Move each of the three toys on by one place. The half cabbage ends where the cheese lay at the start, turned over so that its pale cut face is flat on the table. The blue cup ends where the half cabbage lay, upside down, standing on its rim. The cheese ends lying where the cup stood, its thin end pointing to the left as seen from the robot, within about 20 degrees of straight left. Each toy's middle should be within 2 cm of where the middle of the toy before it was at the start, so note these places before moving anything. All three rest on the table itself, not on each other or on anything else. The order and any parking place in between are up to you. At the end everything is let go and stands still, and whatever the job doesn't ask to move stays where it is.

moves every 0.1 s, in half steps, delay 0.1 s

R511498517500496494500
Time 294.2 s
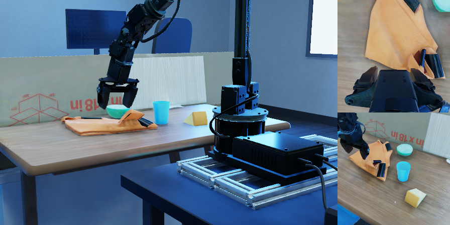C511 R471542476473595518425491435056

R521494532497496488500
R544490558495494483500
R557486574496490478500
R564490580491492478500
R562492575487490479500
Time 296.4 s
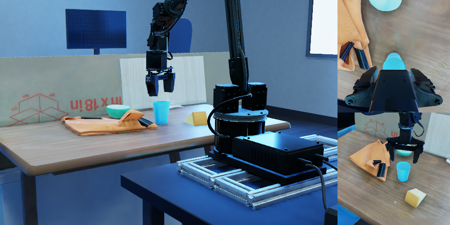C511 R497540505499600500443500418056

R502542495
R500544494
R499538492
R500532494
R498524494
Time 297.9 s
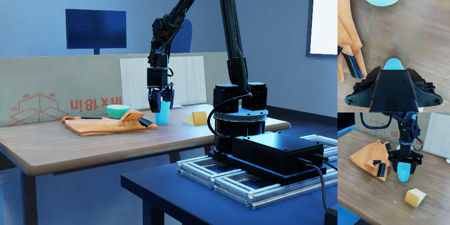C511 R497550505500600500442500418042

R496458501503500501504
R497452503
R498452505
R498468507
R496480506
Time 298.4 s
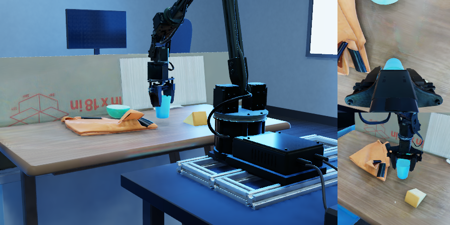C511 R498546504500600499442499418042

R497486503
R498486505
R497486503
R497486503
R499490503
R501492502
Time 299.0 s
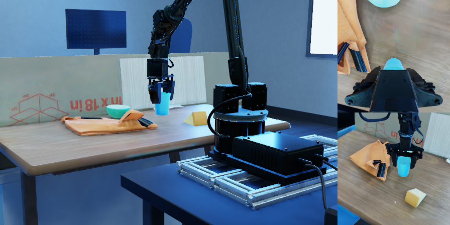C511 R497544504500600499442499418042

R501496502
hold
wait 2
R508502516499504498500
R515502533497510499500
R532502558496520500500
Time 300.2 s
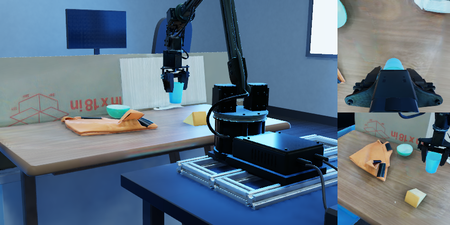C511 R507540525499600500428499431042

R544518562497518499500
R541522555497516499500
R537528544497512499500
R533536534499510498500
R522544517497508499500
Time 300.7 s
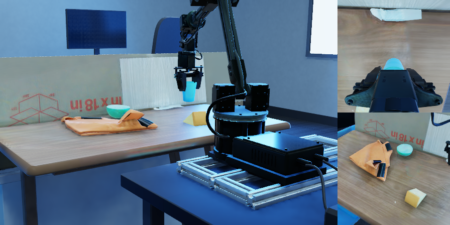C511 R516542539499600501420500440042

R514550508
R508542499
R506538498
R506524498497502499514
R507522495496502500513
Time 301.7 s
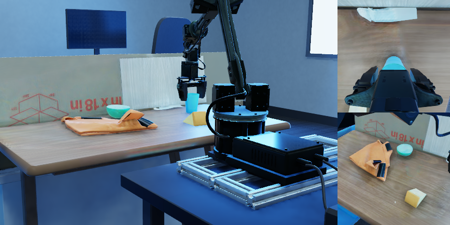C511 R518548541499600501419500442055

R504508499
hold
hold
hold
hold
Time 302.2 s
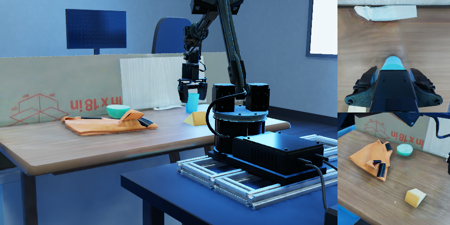C511 R518550541499600500418499442055

hold
R501472502
R500444506503500501500
R491436478
R481432452
R485452418502504499500
R491486396500506500500
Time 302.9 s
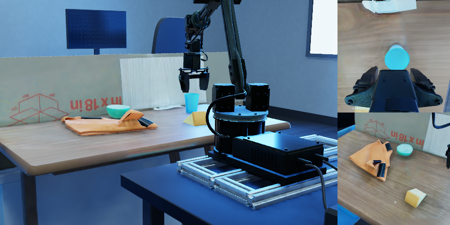C511 R519541535499600499416499445055

R490500399500504500500
R491500407501504502500
R492502424503502503500
R493502432503502503500
R493500445
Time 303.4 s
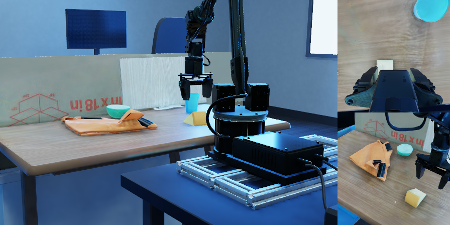C511 R519544512500600498413499450055

R493498455503500501500
R493498471
R491496478
R491494488
R492492497
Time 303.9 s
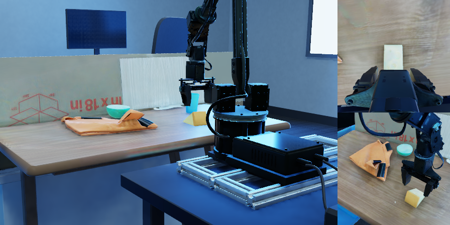C511 R519546503500600498412499452055

R492492501
R492492501
R492492501
R492492501
R496494500
R496496500
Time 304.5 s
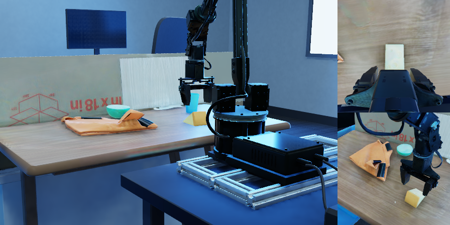C511 R519545502500600499413499451055

hold
hold
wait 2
R505518502500504500500
R510534505
R512544497
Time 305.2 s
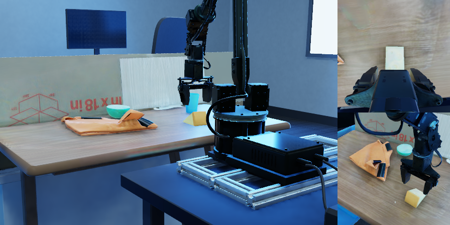C511 R518545503499600502413500451055

R509548494
R507544495493502498500
R505536496
R505528496
R507522497
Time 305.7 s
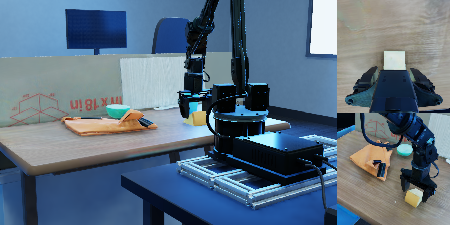C511 R518553503499600502413500451055

R505516496497500499494
R505512496497500499494
R505510496496500500487
R505508496496502500487
R506506498497502499487
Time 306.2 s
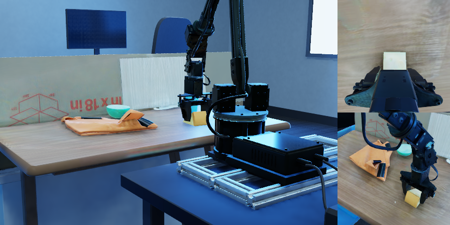C511 R519555503500600502413500451042

R506508498497500499487
R504506499497500499487
R504504499498502501487
R504504499498502501494
R504504499497502499494
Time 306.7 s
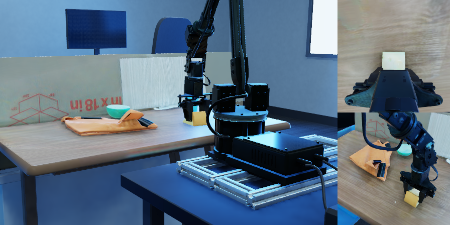C511 R519555503500600501413500451035

R503482501500502500494
R502460506500500500504
R501452508
R498454507
R495464510509498501500
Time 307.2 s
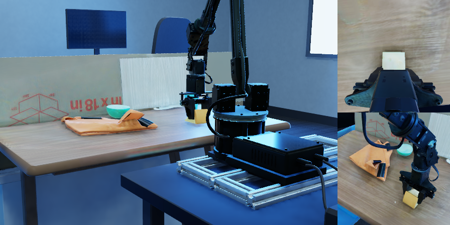C511 R520553502500600497412499452035

R497476508507500502500
R495482509507498502500
R496484506506498500500
R497482508
R494484507505498502500
R495488504
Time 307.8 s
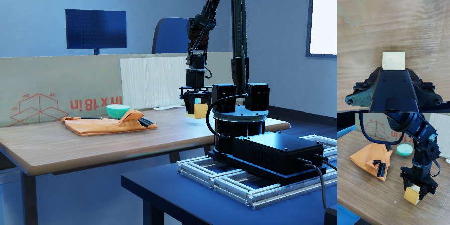C511 R520550502500600499412499452035

R497492503
R499494503
hold
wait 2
R491500499500484500500
R483500500500468500500
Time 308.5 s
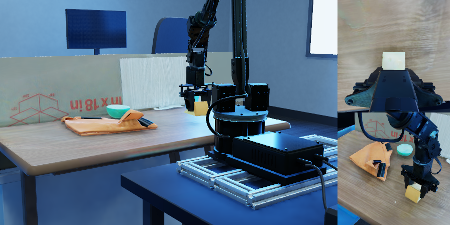C511 R519549503500600500413500451035

R473500502499442498500
R461502500497422499500
R452502499497412499500
R454502499497410499500
R454506499497414499500
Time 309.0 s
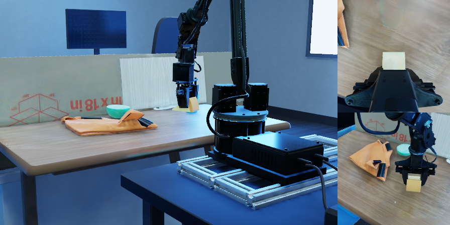C511 R512547504499600502457501409035

R457506500497420499500
R461508498497428499500
R465510499497432499500
R469512497495440498500
R471514498495446498500
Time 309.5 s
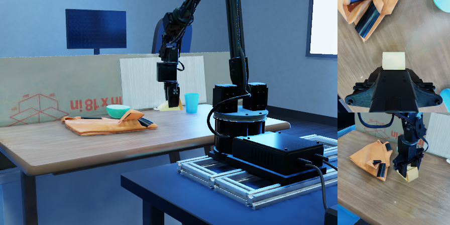C511 R503546505499600502525502403035

R473522498497452499500
R476528499499458498500
R485538495497474499500
R491544495497486499500
R500540494497494499500
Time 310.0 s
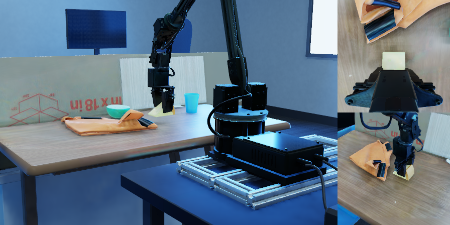C511 R498550505500600500556500417035

R501536491
R501524491497498499514
R501518491497498497514
R499514492497498499509
R500514494
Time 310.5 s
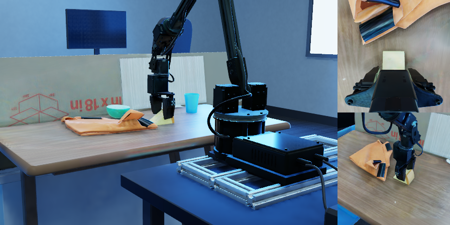C511 R497554506500600501557501418048

R500512494
R502514493
R500510494
R500506496
hold
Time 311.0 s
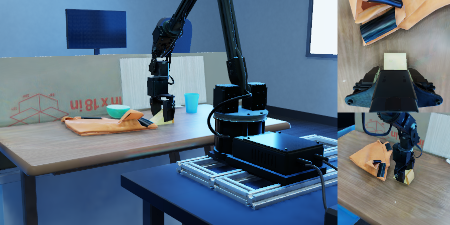C511 R497555505501600500557500418048

hold
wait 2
R498472505
R494442513503500501500
R502418521517508500500
R512402532533518498500
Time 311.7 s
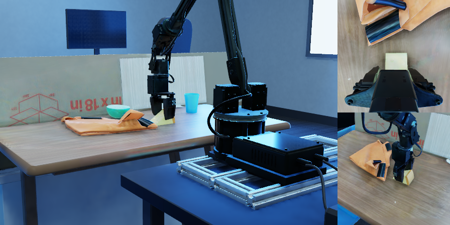C511 R498552504501600499557499418048

R519430548555532504500
R516462562576540513500
R499482552573530533507
R478488537562516549507
R458488529543506565500
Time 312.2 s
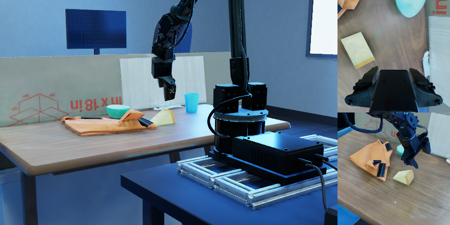C511 R499540518493585552528552419053

R443492525526496576500
R449490529510494574500
R474502515492488544500
R466498518487484555500
R463498521474480570500
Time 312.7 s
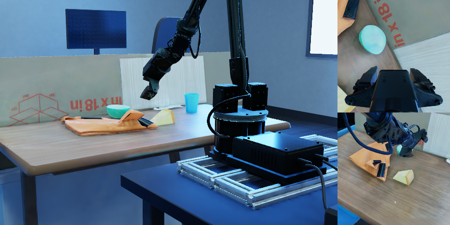C511 R484538522445559560495569428055

R472508522459476570500
R497520514453478551500
R509526505449478539500
R514524499453478529500
R519524495458480523500
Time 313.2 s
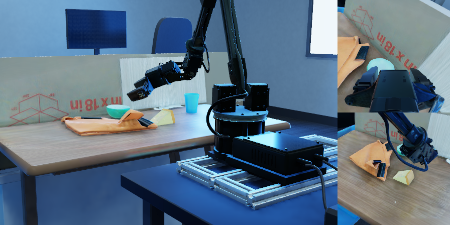C511 R478541522410537523487529405055

R515524494464484516500
R509528496471488509500
R497524497484492504500
R489522500494498500500
R493510503
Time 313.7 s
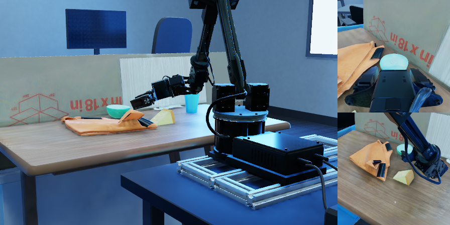C511 R478547519404529504497502400055

R498502505
R498496507
R500498506
R500498506
R500498504
R500498504
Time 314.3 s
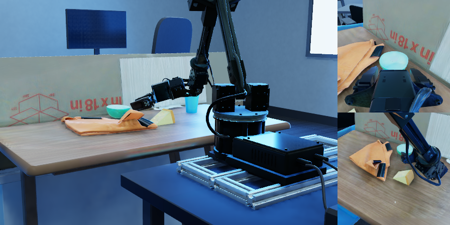C511 R478548519404529504497502400055

hold
hold
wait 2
R486508501
R468516502502498499500
R460516496
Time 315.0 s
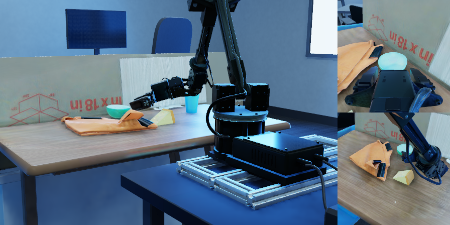C511 R477549520404529503498502400055

R461512498
R472506500500502500500
R478504500
R490506502
R496504501
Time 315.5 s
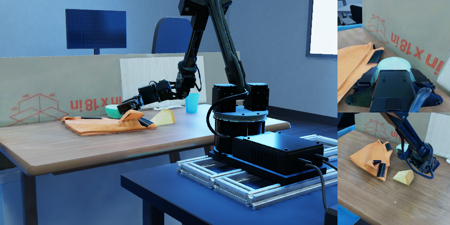C511 R469550519404529502499503400055

R501504502499502498494
R501504502497502499494
R499504503497502499492
hold
hold
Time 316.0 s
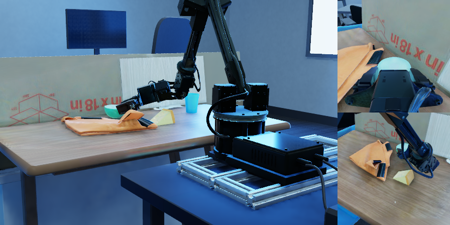C511 R469550520404529502499502400054

hold
R500504500500500500487
hold
R501484497
R504468494
R514450499
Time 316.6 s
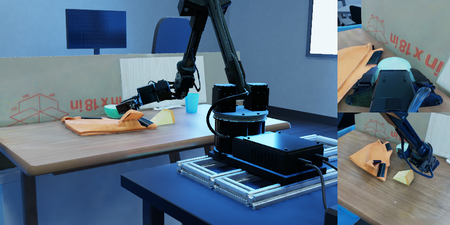C511 R469550520404529503498501400054

R522434502503500501490
R521444498
R518458497
R516476498
R510484498
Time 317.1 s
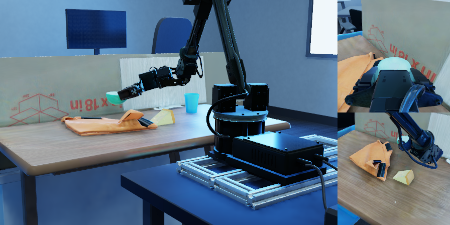C511 R471541520405529503497501400054

R507490497
R508488499
R507490497
R507488497
R506490498
R504494499
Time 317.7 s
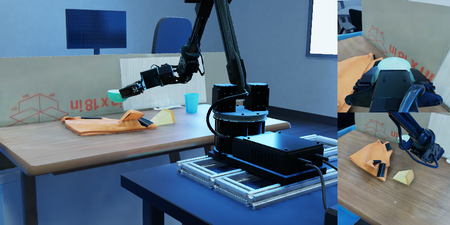C511 R471540520405530504497502400054

hold
hold
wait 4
R495494498488510507490
R492490497475520512490
R489484494454534520490
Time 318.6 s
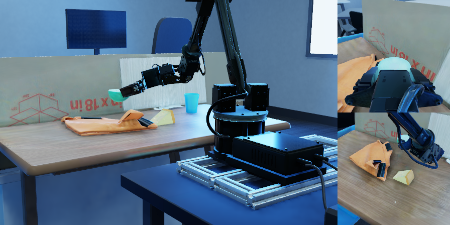C511 R472539519404528505494496400054

R488480492441544525490
R498482490433548531490
R504486488428550535490
R516492492426554536490
R523498489428552537490
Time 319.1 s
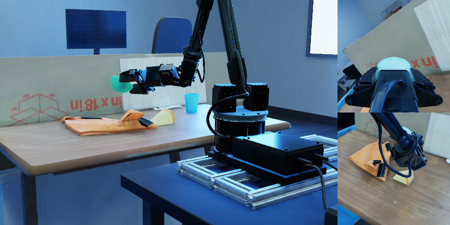C511 R474534518407510536466436431054

R532504488430552540490
R538510487431554542490
R544512485433556543490
R549514483437556546490
R551514482443558551490
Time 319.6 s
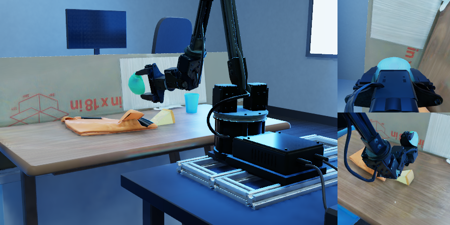C511 R485535516433510573485401500054

R554514483448560553490
R552514480454560559490
R554512479460560561490
R547512477465558563490
R543508479472558565490
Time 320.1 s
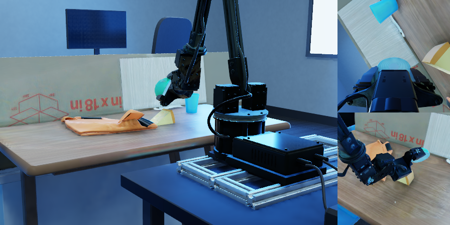C511 R501537513474520595551419531053

R535510475477554563490
R531510475482550559490
R524514473486544553490
R521516472489542549490
R519520473492540544490
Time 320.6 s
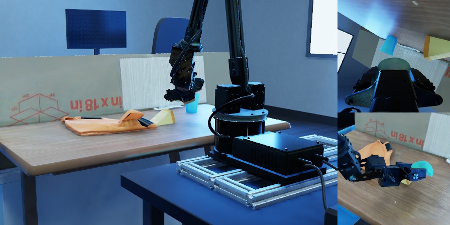C511 R512539507508529595594465503053

R518522474492534540490
R516526474493530533490
R515530477493528526490
R508532486496518517490
R502536495497510510490
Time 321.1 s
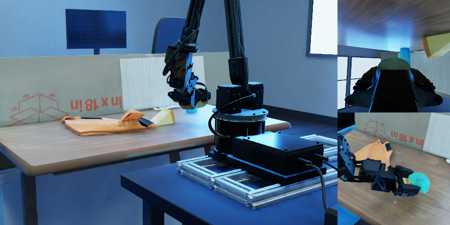C511 R517543502524537590597497475053

R499534498497504503490
R497526503
R497518503497500499514
R498510501
R496504500
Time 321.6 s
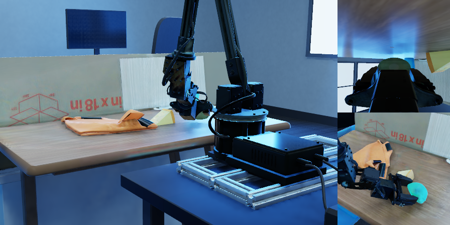C511 R519549501527540587596499471054

R494506500
R494506500
R496504501
R496504501
hold
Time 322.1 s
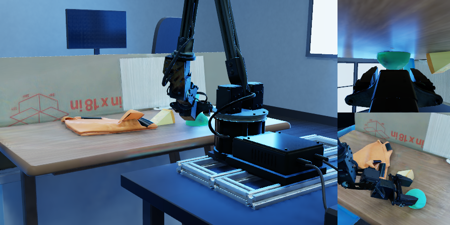C511 R519550501528540587596499470055

hold
hold
hold
R497480497
R493458494
R487426505506504498500
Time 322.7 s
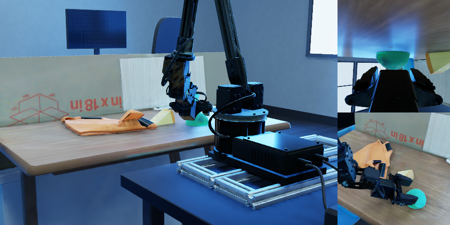C511 R518548501528540587596497471055

R482408515508510499500
R471438559515528494500
R465476597520546486500
R464514600517550483500
R467530590515546488500
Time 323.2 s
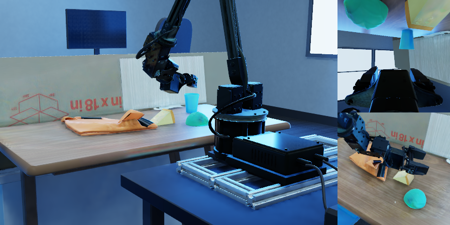C511 R511534515550527583586496449055

R479534577514544492500
R488536567513542495500
R505538550506528498500
R515540539502518499500
R525532527500510500500
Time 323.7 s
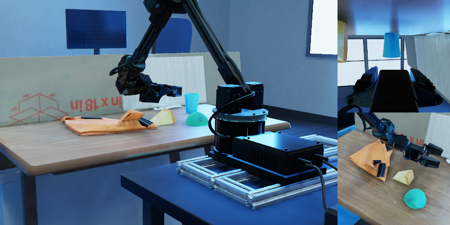C511 R505541532573515566567501426055

R524524518
R516512509
R510504505
R505502502
R503502503
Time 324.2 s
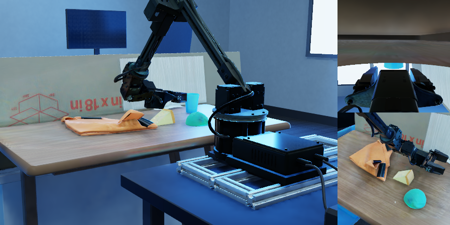C511 R509545534577515562563499423055

R503502503
R505502502
R505502502
R503502501
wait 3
R512508508
R524516518
R534516525
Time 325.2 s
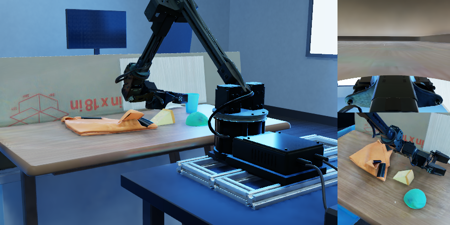C511 R510546535576516563564499423055

R539510528
R532504526
R528504521
R519502516
R513500512
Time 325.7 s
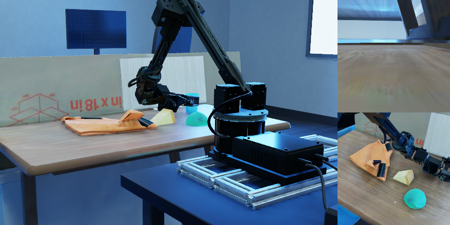C511 R518549541577516562563499422055

R507500506499500498494
R503500503499500498494
R499498503499500498487
R498498501499500498487
R500500500500500500487
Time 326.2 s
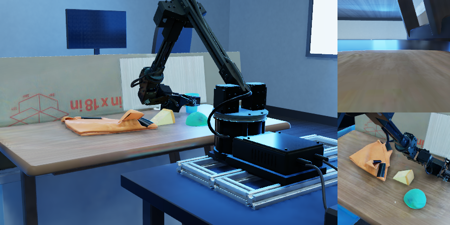C511 R519549542577516562563500422044

R502500499500500500487
R500500500499500498494
R500500500499500498494
R501484497500500500494
R502468495500500500504
